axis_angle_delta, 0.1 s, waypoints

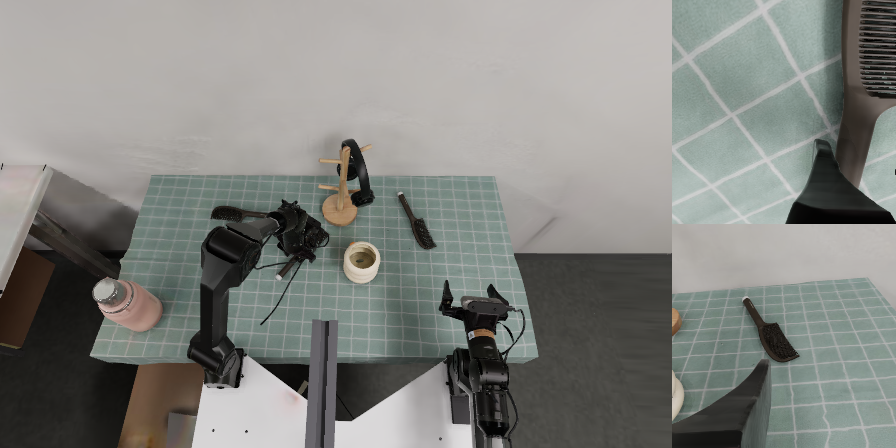R 175 -299 210, 94 -3 -35, -4 -100 -3, 100. L 315 149 31, -8 5 -100, -58 -82 1, 41. Camera -131 20 1099, 47 1 -88, 3 -100 1

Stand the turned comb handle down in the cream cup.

right position: 0.0 0.0 0.0
left position: 0.7 0.0 -1.8; rotation: -0.29 -0.75 0.60 1.7; gripper: 3.6
